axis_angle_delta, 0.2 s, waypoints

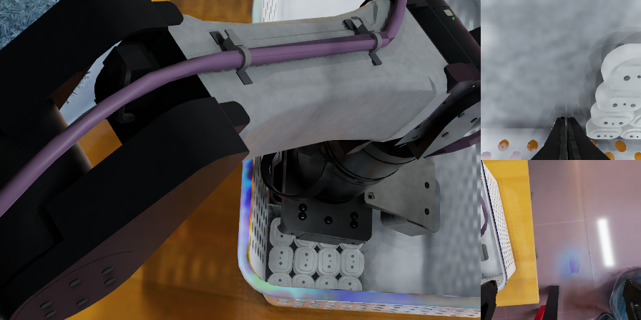R 273 -270 300, 45 1 -89, 2 -100 0, 90. L 266 30 17, -7 31 -95, -97 -22 0, 1. Camera 25 -6 770, 33 10 -94, 29 -96 0

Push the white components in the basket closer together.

right position: 0.0 0.0 0.0
left position: -1.1 0.0 0.0; rotation: 0.68 -0.17 0.71 0.9; gripper: 0.0
